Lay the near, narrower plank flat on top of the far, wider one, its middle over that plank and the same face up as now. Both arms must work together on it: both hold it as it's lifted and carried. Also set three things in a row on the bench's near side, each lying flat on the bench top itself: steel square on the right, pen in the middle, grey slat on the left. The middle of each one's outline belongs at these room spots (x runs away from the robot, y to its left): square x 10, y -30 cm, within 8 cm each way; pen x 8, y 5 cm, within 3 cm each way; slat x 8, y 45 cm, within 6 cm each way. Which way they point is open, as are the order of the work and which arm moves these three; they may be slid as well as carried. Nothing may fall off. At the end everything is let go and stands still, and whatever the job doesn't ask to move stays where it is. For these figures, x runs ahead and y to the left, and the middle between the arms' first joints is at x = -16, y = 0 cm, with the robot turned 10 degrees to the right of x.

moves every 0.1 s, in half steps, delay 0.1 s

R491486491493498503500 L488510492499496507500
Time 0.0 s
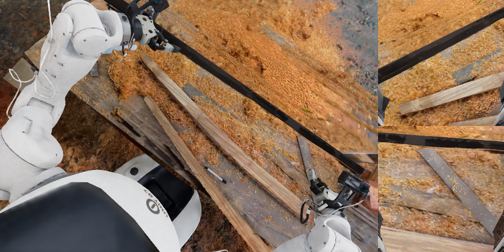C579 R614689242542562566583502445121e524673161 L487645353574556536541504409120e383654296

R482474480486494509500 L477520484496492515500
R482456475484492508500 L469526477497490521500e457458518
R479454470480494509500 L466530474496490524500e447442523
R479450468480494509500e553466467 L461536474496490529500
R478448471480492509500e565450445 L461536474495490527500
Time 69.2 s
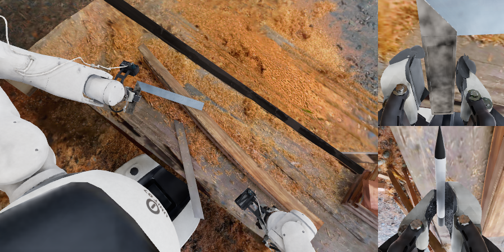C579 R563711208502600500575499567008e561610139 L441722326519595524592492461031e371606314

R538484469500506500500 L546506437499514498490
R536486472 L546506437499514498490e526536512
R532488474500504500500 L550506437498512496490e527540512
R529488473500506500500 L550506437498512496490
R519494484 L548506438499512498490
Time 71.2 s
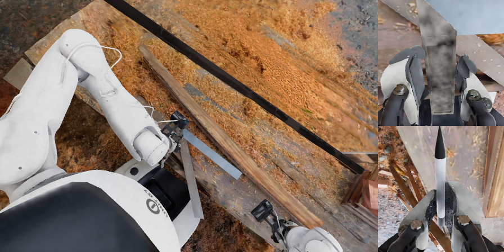C579 R573707199501600500578499563008e557609130 L485726277529594517574489433031e425628322

L537504465500506500490e561498485
L544506457499504503490e575498476
L560502448501508502490
L540502468
L540504468498502501490
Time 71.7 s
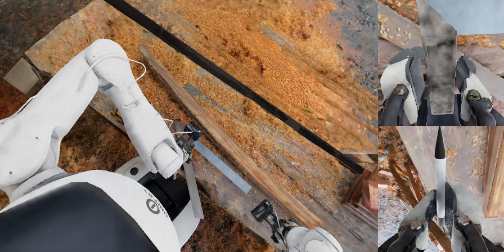C579 R573707199501600500578499563008e557609130 L496727267528595516570491429031e441630317

L546508461496502506490e571486467
L560504450496504506490e585482456
Re503490505 L545500473
Re503490505 L541504474500502504490
L548508465498500510490e562484453
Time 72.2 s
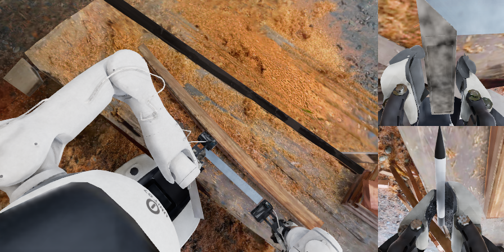C579 R572707199501600500578499563008e557608130 L506729259524596513569492428031e455628309

L564504453497500508490e573478439
L545502474
L542506476500500504490
L548510465498500510490e552482441
L562508453497500508490e559476424
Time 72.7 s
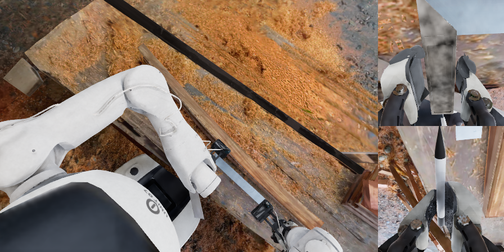C579 R573707199501600500578499563008e558608131 L517730249516598510570496429031e468626297

L545502477
L537518485502500504490
L536538477499500507490e532504430
L529544478e526508433
L519544493
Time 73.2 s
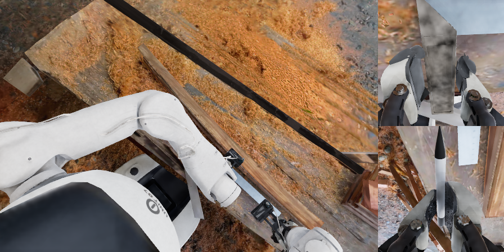C579 R573707199501600500578499563008e558608131 L528735241511599508570498429031e477624282

L508536503
L499526498
L500512500501500502524
L498504501501500502524
Re503490505 L498500501500502500520
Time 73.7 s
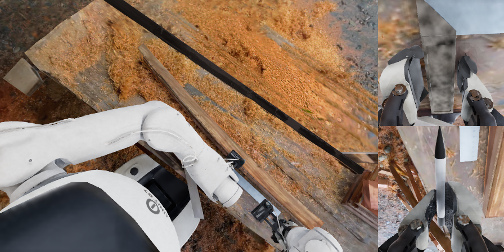C579 R573707199501600500578499563008e558608131 L530741241511599509570499429041e478626277

Re503488505 Le506488495
L496480500e508474503
L496462502
L500460500
L497478499
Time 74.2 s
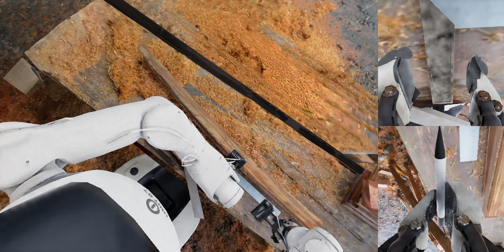C579 R573707199501600500578499563008e558606131 L530736241511599509570498428053e480622278

L497482499
L496482500
L498480501e507474497
L496486500e508474494
L499488503
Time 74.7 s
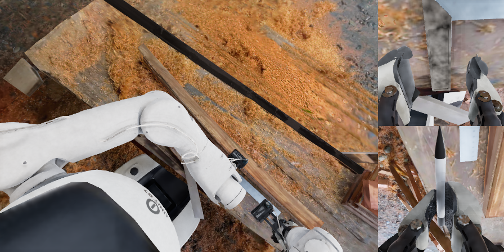C579 R573707199501600500578499563008e558606131 L530731241511599508570498429053e480617279

L496490502
L496490500
L496488500
L497492499e506482493
Le505486491
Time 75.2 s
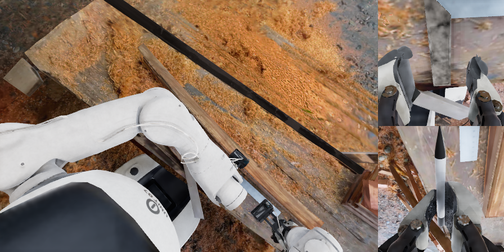C579 R573707199501600500578499563008e558606131 L530728241511599508570498428053e481614280

L496502502
L495504503
L494504501
L496504500
L496502502
L496502502
L496504502
L496504500
L496504500
L496504502
L496504502
L496504502
L481502511502488499500
L464502521504476498500
L450500525502468499500
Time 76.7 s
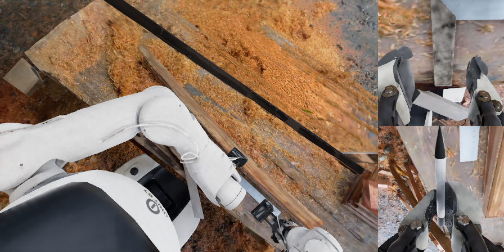C579 R573707199501600500578499563008e558606131 L528727243512599511574499433053e480613281

L446500525502466499500
L443502529500464500500
L442502527499464503500
L443502529497464503500
L446504527496466502500
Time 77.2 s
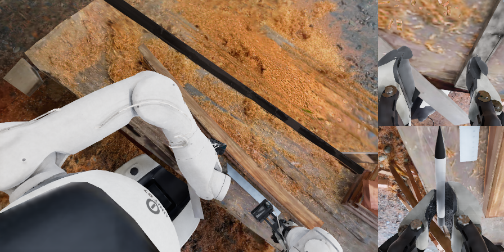C579 R573707199501600500578499563008e558606131 L515727251508598515592499461053e475613291

L445506530495466503500
L443506529493466503500
L444506531490464502500
L446506527490466502500
L464506517495480503500
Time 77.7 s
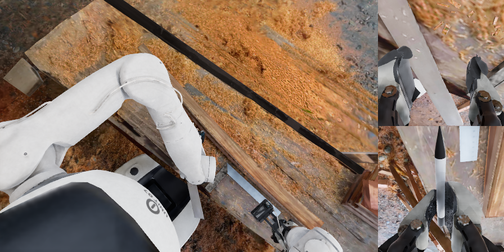C579 R573707199501600500578499563008e558606131 L503728259503599511600498492053e468614302

L468506513495484503500e469514528
L468506513492480502500e462514533
L469506514491480500500
L475504507494486501500
L478504506496490500500
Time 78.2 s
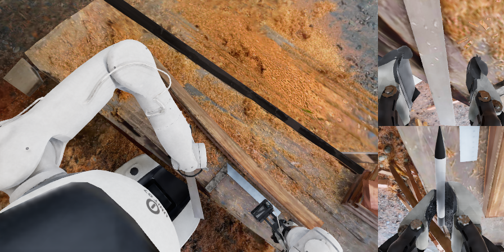C579 R573707199501600500578499563008e558606131 L496729263501600506600498509053e460616310

L482504504496492500500
L483504506496492502500
L483504506496492502500
L482504504496492500500
L482504504496492500500
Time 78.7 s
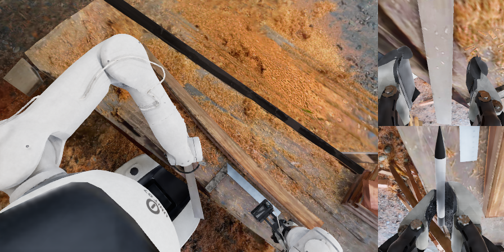C579 R573707199501600500578499563008e558606131 L493730265502600502598498517053e456616313

L486504504496494502500
L492502502
L495502498
L495502498
L495502498
L495502498
L495502498
L495502498
hold
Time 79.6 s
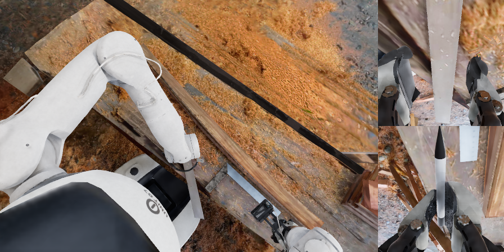C579 R573707199501600500578499563008e558606131 L491730265501600500598498521053e453616314

hold
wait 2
L505518502
L511536504500502500500
L510546502
L505548502
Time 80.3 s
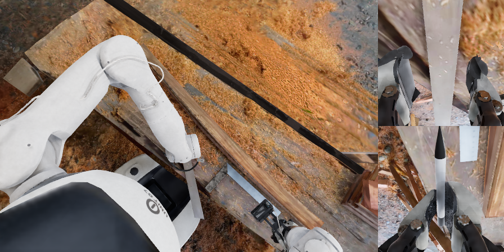C579 R573707199501600500578499563008e558606131 L492735265501600500598499520053e454619313

L501536502
L501526502
L502516499
L502512499
L503506501500500500460
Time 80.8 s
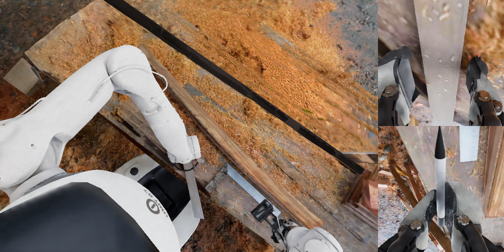C579 R573707199501600500578499563008e558606131 L492742265501600500598499520053e455623311

L503502501500500500460
L503504503501500497460
L503504505502500499464
L502504504502500499464
L502504504502500499464
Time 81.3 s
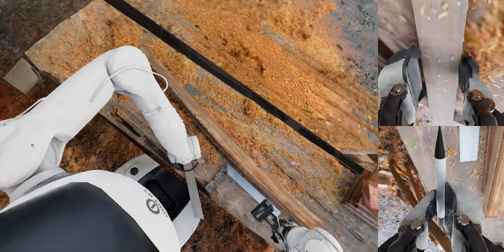C579 R573707199501600500578499563008e558606131 L492742265501600500598499519036e455623311

L502480504
L502458504
L505442502e481474522
L509440500e481476520
L507464497
L508486498
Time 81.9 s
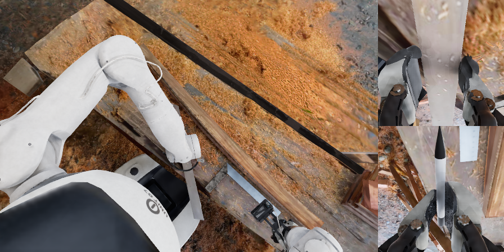C579 R573707199501600500578499563008e558606131 L491732265501600501598499520036e452619314

L504496500
L504496500
L504498498
L504498498
L504498498
L504498498
L504498498
L502498499
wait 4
R482506513 L484498514500496500490
R466510527500498500500 L466498527500492500490
R450514534500494500500 L450502539500490500490
R446514536 L444502541498488501490
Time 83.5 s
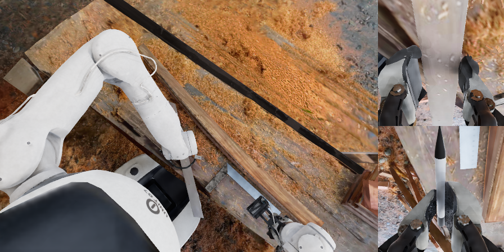C579 R569708203502600500578498563008e560606135 L488731269502600501597498523036e448617317

R441514539498494501500 L441502543499488503490
R443514540498494501500 L442500542501488502490
R443514540500494500500 L442500540500488500490e429498527
R443514540e513518547 L442500540500488500490e422498523
R441516539498494501500e512522550 L439502539499486503490
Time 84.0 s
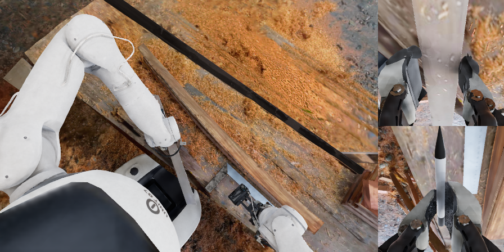C579 R555711213502600500576498565008e564606147 L474731280502600501594498533036e433615324

R441516539499494503500 L440502537498488501490
R442516540501494502500 L440502541500488500490
R443514540 L438500542501488502490
R441514539500494500500 L440500541501488502490
R443514540498494501500 L442500540498488501490
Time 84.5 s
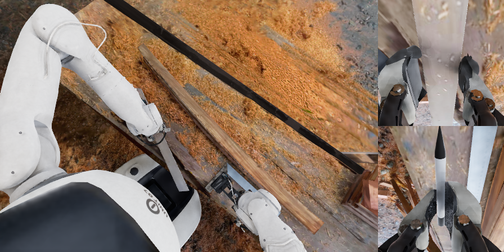C579 R541715223502600500573498568008e566611161 L460731290502600501590498543036e416612327

R444516541498494501500 L442502540498486501490e419492496
R446516541e494536554 L441502543501486502490e419494491
R443514540500496500500e490538551 L441502539498486501490
R442516540501496502500 L443500538498488501490
R442514542 L440500541501488502490
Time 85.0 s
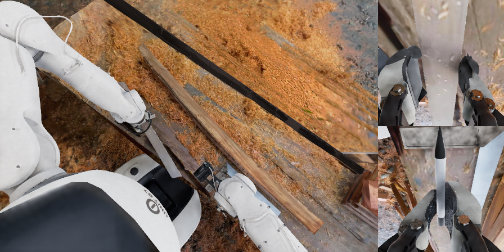C579 R527719233502600500571499571008e565618176 L446731300502600500585498552036e397609325

R443514540500496500500 L442502540501486502490
R443514540500494500500 L440502541500486500490
R443516540 L441502545500486500490
R444514541500496500500 L439502544501486502490
R444514541 L441502545501488502490
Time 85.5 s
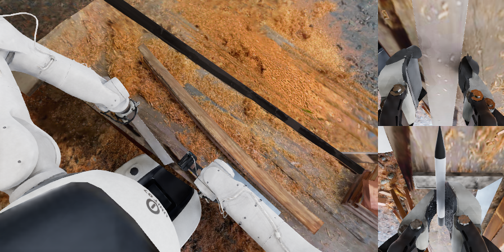C579 R514722243502600500568498573008e559624191 L432731310502600501579498561036e381606320

R444514541501496502500 L441502543500486500490
R444516541501496502500 L441500545500486500490
R445514539500496500500 L441500543501486502490
R443514540 L441502545501486502490
R444514541500496500500 L441502543500486500490
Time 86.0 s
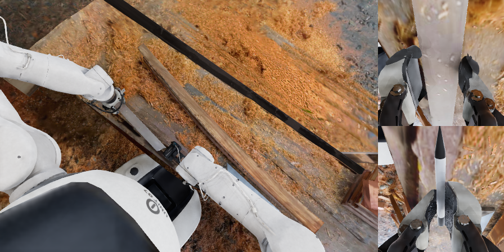C579 R500726253502600500566498575008e551629204 L418731321501600501572499569036e369604312

R444514541 L440500546500486500490
R445518539500496500500 L441504545501486502490
R447524538 L444508546501488502490
R458538528498496501500 L452526535501490502490
R468550521 L458544528501490502490
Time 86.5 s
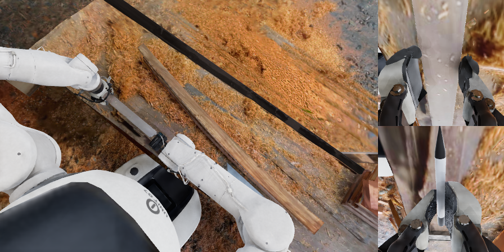C579 R487731263502600501563498577008e539635215 L405733331502600501565498576036e364604308

R485548509 L472544511
R494538501 L482538504
R499526498 L491526500
R499518498 L490518498
R499508498500500500527 L492508497499500503518
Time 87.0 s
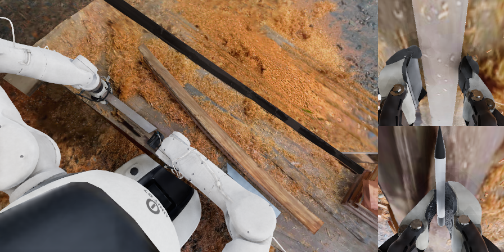C579 R484740265502600500563499578008e533640217 L401741334501600501562498578036e371605314

R499502498500500500527 L495504498498500501518
R500500500500500500519 L496500500500500500516e492504493
R500500500 L494500501e490504493
R500476500 L492478497
R500454500 L494456496
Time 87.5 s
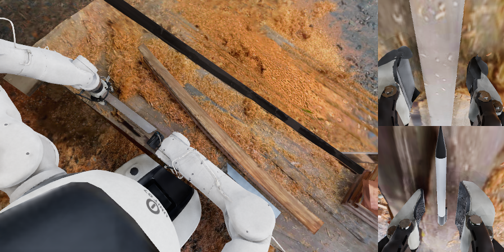C579 R484740265502600500563499578034e533640217 L400741334501600501563498578053e370605312

R502432504 L501434502
R503422503 L505422502
R502426504 L506428504
R502436504 L508438503
R501464502 L505466502
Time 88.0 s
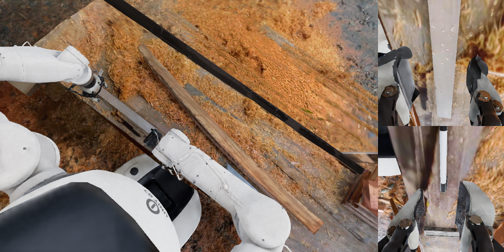C579 R483724265502600500563499578034e537633217 L400725333500600501563499578053e358602302

R502488504 L503490501e499490498
Le505492506
L497502497
L498502496
hold
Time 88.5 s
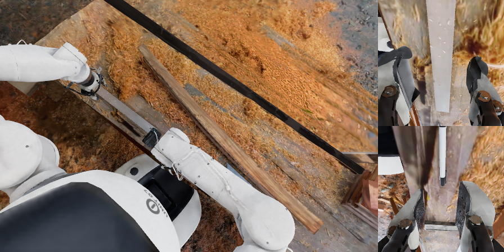C579 R483721265502600500563499578034e538631217 L400722334501600501562498578053e357600299

hold
hold
hold
hold
hold
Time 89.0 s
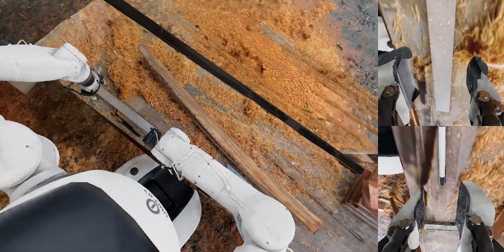C579 R484721265502600500563499578034e538631217 L400722334501600501562498578053e357600300

hold
hold
hold
hold
hold
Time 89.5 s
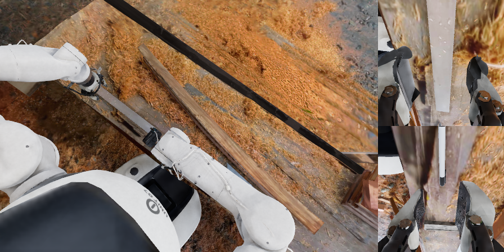C579 R484721265502600500563499578034e538631217 L400722334501600501562498578053e357600300

hold
hold
